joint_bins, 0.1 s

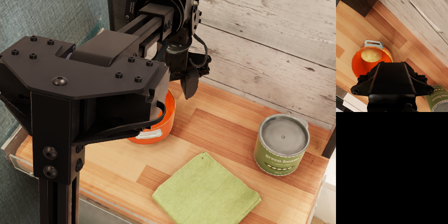R joints 12 24 5 3 62 -32, 355 80 59, 0 4 -100, 68 -73 -3, 29. Camera -21 -115 595, 52 28 -81, 47 -88 0

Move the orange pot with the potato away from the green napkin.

129 130 128 128 125 128 156
